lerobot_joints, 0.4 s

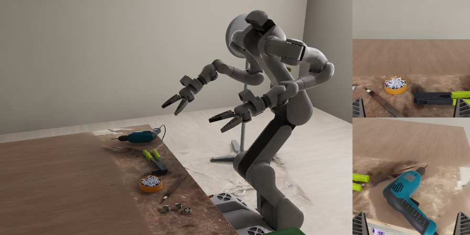R joints -96 -11 15 -162 10 -58 14, 409 -222 149, 82 18 -54, 24 -97 4, 119. L joints 126 -16 -6 -164 5 16 -19, 345 252 222, 94 -2 -34, -2 -100 0, 119. Camera 1059 1691 840, -32 -88 -34, -94 34 0
{"right_j1.pos": -96.3, "right_j2.pos": -11.3, "right_j3.pos": 14.6, "right_j4.pos": -161.8, "right_j5.pos": 9.5, "right_j6.pos": -58.0, "right_j7.pos": 13.7, "right_grip.pos": 99, "left_j1.pos": 126.2, "left_j2.pos": -16.3, "left_j3.pos": -5.7, "left_j4.pos": -164.1, "left_j5.pos": 4.8, "left_j6.pos": 15.7, "left_j7.pos": -19.2, "left_grip.pos": 99}

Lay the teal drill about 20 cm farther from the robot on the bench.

{"right_j1.pos": -75.0, "right_j2.pos": -22.4, "right_j3.pos": 11.3, "right_j4.pos": -151.4, "right_j5.pos": 13.1, "right_j6.pos": -72.8, "right_j7.pos": 19.9, "right_grip.pos": 99, "left_j1.pos": 126.2, "left_j2.pos": -16.3, "left_j3.pos": -5.7, "left_j4.pos": -164.1, "left_j5.pos": 4.8, "left_j6.pos": 15.7, "left_j7.pos": -19.2, "left_grip.pos": 99}
